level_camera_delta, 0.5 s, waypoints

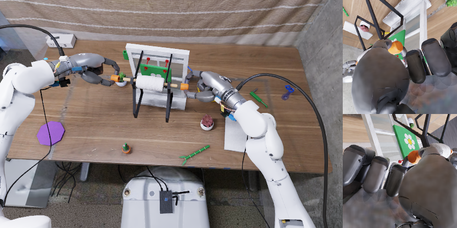R 51 646 434, -79 59 13, -15 2 -99, 21, tips -34 -150 231, -31 -178 232, -14 -149 135, 6 -152 126, 27 -155 120. L -210 645 473, 50 86 -9, 13 2 99, 22, tips -39 151 230, -40 180 230, -9 138 133, 10 140 129, 36 142 125. Camera 947, 0 89 45, 100 0 0

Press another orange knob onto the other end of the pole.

R490498499500499500479m500500500l500500500 L512498498501499499478t500500500
